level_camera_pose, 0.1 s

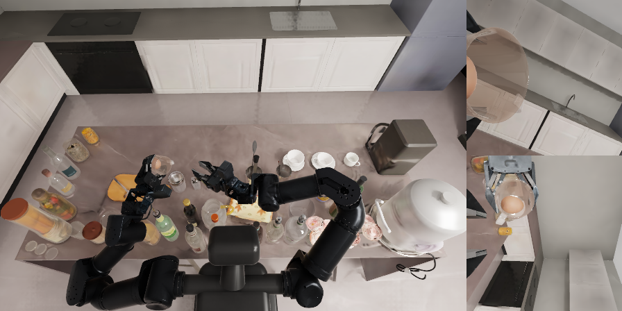R -148 817 499, -82 9 56, 57 0 82, 35. L -322 835 544, 22 5 97, 42 90 -14, 68. Camera 1297, -1 82 57, 100 1 0
R463704375418509556557500582035 L420709386522505597542590486068

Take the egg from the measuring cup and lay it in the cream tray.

R451706373416506554554500584034 L425709387521503598536593489057
